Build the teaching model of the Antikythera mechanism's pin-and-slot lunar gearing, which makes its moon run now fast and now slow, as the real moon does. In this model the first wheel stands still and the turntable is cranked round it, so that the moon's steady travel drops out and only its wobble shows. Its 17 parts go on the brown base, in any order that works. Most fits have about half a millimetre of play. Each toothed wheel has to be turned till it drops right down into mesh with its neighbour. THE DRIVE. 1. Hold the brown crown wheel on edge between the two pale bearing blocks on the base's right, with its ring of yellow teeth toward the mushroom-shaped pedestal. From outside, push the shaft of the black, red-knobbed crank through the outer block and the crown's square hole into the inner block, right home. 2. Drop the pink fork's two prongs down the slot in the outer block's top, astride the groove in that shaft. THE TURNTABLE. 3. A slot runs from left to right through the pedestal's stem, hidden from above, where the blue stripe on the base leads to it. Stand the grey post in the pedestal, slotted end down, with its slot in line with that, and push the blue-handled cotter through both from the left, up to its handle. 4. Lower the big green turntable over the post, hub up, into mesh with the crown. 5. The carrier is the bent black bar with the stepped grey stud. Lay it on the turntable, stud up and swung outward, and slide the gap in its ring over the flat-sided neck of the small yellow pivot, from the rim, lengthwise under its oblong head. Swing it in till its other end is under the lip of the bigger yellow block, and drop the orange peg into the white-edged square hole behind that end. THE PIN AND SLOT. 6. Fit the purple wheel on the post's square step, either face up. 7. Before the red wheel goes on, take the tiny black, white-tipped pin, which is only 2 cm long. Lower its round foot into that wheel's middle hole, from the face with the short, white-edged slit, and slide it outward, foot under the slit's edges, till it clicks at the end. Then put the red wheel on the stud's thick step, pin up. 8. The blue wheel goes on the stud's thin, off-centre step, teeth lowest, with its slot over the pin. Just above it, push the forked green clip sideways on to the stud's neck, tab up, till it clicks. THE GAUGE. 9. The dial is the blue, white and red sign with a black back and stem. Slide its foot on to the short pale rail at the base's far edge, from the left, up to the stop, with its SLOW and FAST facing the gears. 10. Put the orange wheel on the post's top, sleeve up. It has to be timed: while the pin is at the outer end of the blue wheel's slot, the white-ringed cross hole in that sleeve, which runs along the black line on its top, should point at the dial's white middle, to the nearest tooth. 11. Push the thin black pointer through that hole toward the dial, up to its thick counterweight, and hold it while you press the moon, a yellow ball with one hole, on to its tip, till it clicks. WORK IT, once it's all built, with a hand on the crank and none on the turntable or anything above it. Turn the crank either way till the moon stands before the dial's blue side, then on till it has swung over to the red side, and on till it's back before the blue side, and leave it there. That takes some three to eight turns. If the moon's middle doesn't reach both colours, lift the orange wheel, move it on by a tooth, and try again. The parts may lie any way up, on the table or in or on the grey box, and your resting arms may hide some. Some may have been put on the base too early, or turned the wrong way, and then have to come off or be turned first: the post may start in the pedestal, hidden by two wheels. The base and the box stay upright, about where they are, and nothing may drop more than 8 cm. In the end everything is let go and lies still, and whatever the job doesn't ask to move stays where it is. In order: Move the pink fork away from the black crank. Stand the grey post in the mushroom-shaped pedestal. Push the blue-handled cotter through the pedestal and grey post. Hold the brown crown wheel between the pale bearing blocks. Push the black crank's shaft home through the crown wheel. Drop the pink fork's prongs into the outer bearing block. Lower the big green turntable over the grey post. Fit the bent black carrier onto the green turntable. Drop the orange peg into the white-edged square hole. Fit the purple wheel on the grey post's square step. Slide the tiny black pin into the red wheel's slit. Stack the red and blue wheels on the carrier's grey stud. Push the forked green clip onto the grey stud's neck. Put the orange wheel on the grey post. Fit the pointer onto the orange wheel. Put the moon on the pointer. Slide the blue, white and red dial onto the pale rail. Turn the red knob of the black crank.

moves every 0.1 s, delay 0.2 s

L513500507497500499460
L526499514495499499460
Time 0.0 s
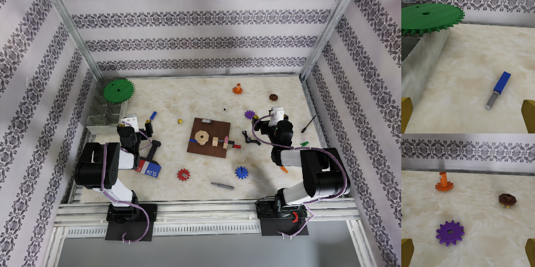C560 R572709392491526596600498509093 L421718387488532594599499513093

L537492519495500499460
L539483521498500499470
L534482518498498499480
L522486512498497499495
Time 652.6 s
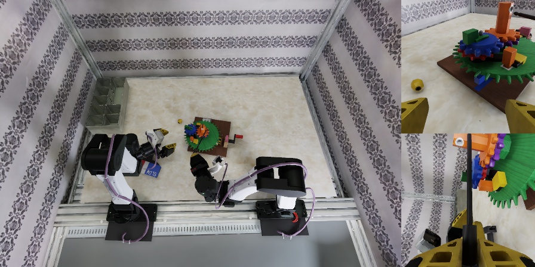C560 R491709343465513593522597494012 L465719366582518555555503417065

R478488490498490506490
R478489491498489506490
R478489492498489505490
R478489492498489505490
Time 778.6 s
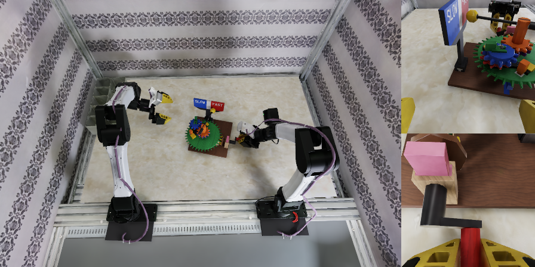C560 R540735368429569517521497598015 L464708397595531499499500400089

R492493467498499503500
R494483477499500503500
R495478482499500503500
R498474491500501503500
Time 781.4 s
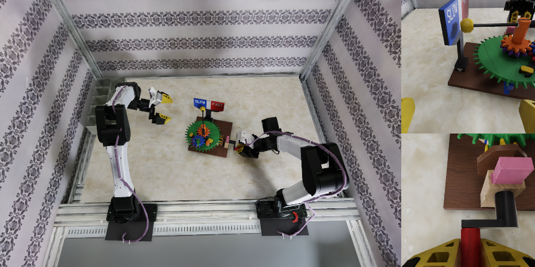C560 R538727357429568515520498598015 L464708397595531499499500400089

R506481522
R507491527500500503500
R506501525498499503500
R506509524498499504500
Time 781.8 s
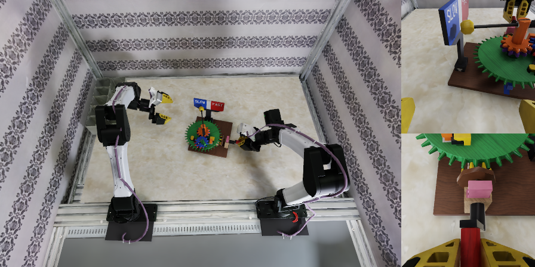C560 R539721363430569516521498598015 L464708397595531499499500400089

R506516522499498504500
R504522516500498504500
R503527511501499504500
R500528502501499504500
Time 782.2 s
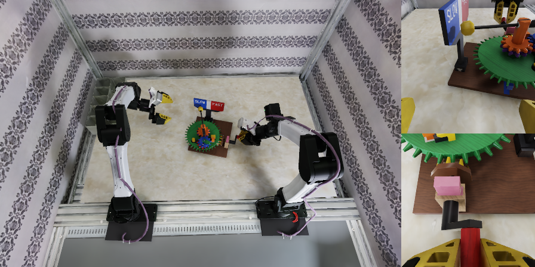C560 R541726370430570515521500598015 L464708397595531499499500400089

R498529495500499504500
R497525492500499504500
R496522488498499504500
R497519486498499503500
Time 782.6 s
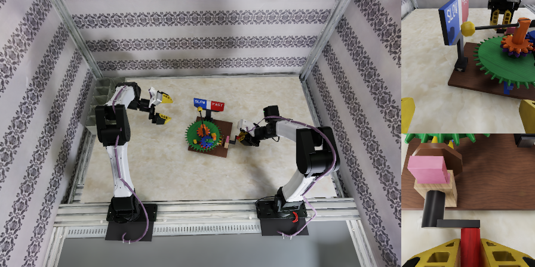C560 R541731371430569517521498598015 L464708397595531499499500400089

R496518484497499503500
R496516482496499503500
R496515482495499503500
R495512481495499503500
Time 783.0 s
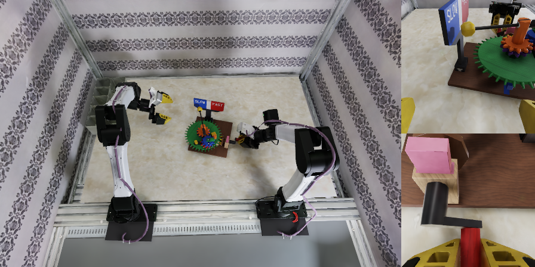C560 R541734370429568518521495598015 L464708397595531499499500400089

R495509480495499503500
R495508480495499503500
R496505484496499503500
R497502489497499503500
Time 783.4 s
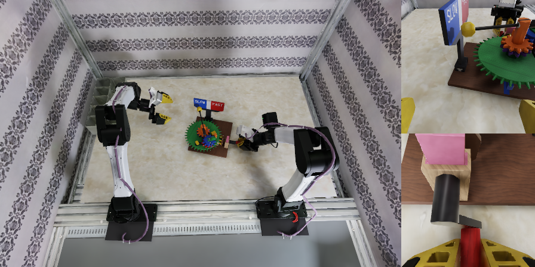C560 R540736366429569516520498598015 L464708397595531499499500400089

R498501492498500503500
R498501492498500503500
R498501492498500503500
R498501492498499503500
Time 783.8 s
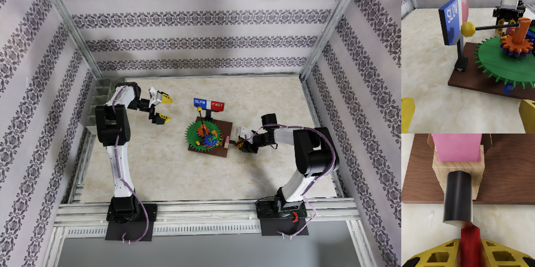C560 R540736366429569516521498598015 L464708397595531499499500400089

R498500493499499503500
R498500495
R499499497
hold
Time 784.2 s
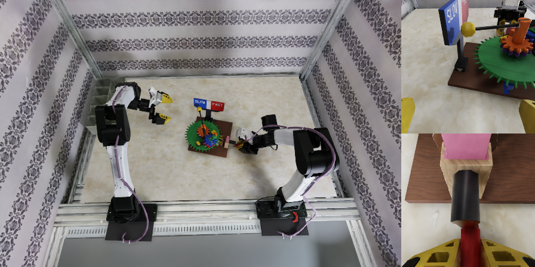C560 R539737364428568515520500598015 L464708397595531499499500400089

hold
hold
R500499500500500501520
R499499500500500501520
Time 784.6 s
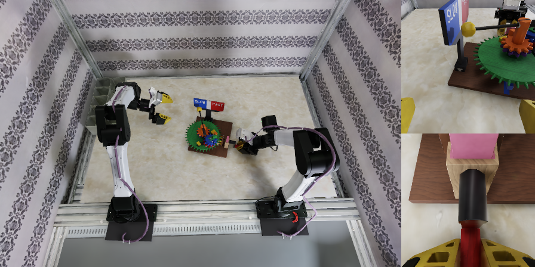C560 R539737364428568515520500598015 L464708397595531499499500400089

R500500501500500500512
R502502501
R502502501
R502502501
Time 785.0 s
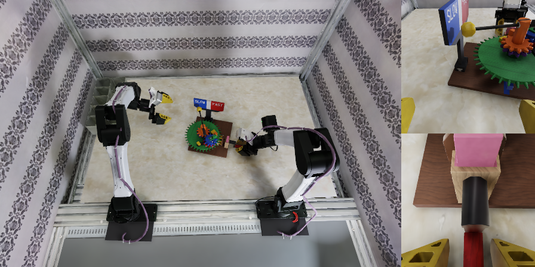C560 R539736363426566514519501598034 L464708397595531499499500400089

R508498498
R514493495500499499500
R523484490499498499500
R529477485498497499500
R531469486498497500500
R532465488498498500500
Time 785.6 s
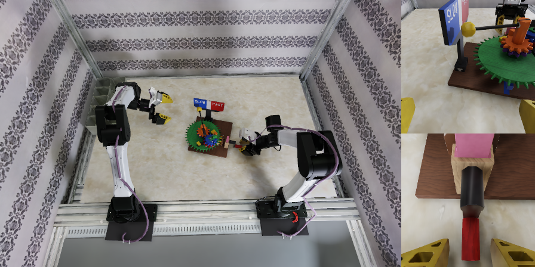C560 R545733362427567516520499598034 L464708397595531499499500400089

R527469489
R522475490497499501500
R511485489496498501500
R504491490496498502500
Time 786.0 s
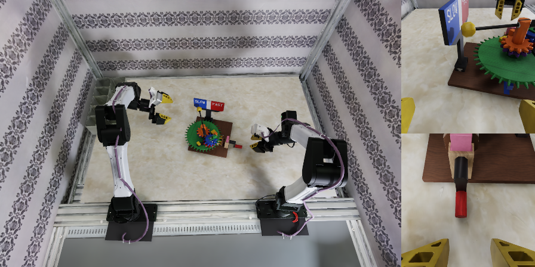C560 R555723363428567518521496598034 L464708397595531499499500400089

R500493493497498502500
R500494496497499501500
R501494498
R501494499
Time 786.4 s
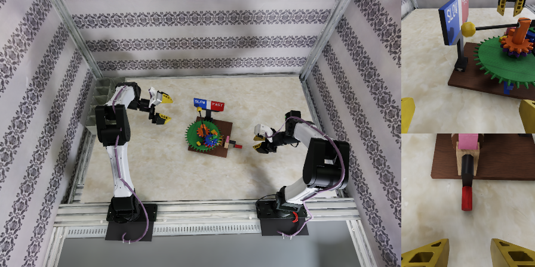C560 R556722361428567516520498598034 L464708397595531499499500400089

R501495499
R501498499
R500499499
hold
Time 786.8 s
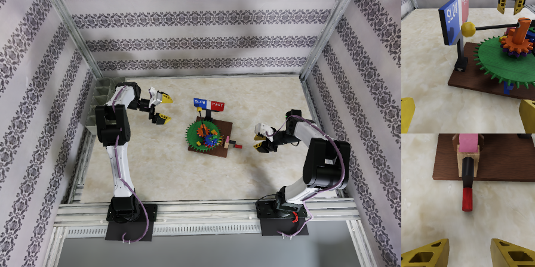C560 R556721361428567515519499598034 L464708397595531499499500400089

hold
hold
hold
hold
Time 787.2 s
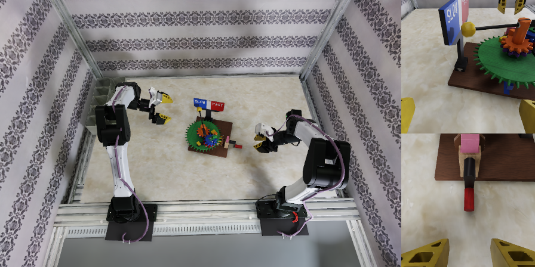C560 R556721360427567514519500598034 L464708397595531499499500400089

hold
hold
hold
hold
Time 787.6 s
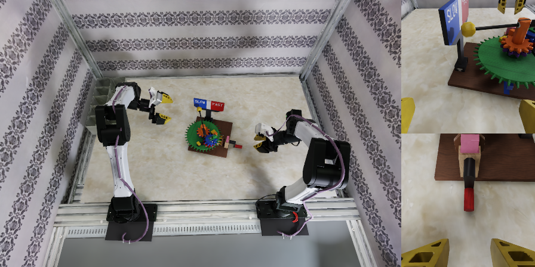C560 R556721360427567514519500598034 L464708397595531499499500400089

hold
hold
hold
hold
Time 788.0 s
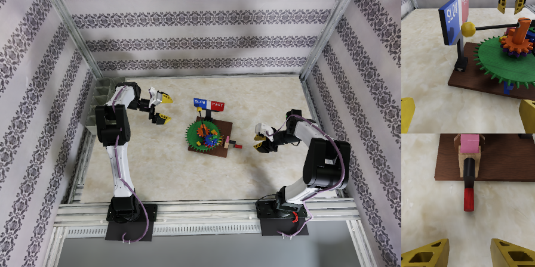C560 R556721360427567514519500598034 L464708397595531499499500400089

hold
hold
hold
hold
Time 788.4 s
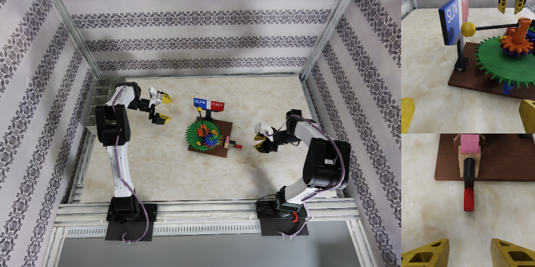C560 R556721360427567514519500598034 L464708397595531499499500400089

done
